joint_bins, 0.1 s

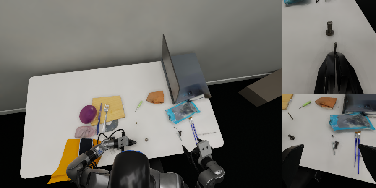R joints 14 -36 -68 -50 15 77 84, 162 -265 194, 72 35 -60, 40 -92 -6, 82. L joints -18 56 -51 -6 -27 -9 -29, 176 15 21, 13 -91 -40, -99 -14 0, 2. Camera 77 -13 1020, 38 0 -93, 3 -100 1

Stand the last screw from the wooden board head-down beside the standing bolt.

128 128 128 128 128 128 128 255 128 127 128 130 129 126 128 0
